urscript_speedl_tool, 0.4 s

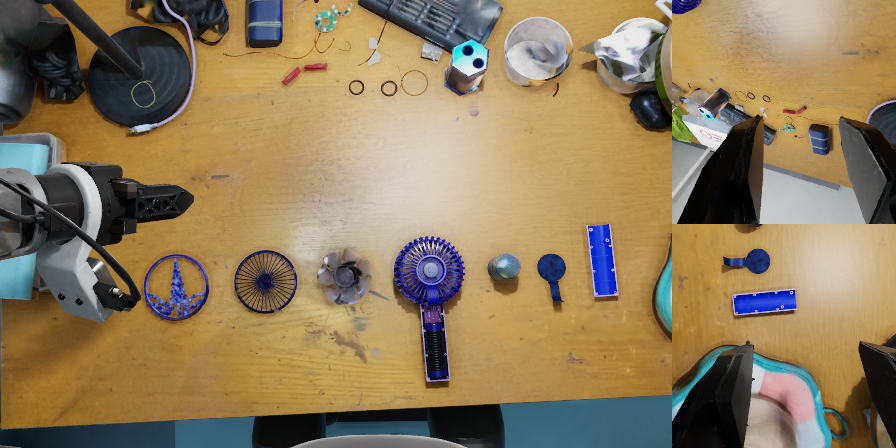R 295 567 81, -43 90 0, 2 0 100, 59. L -183 534 92, 44 87 22, -90 40 20, 41. Camera 714, -6 99 12, 100 6 0

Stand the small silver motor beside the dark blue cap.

halt
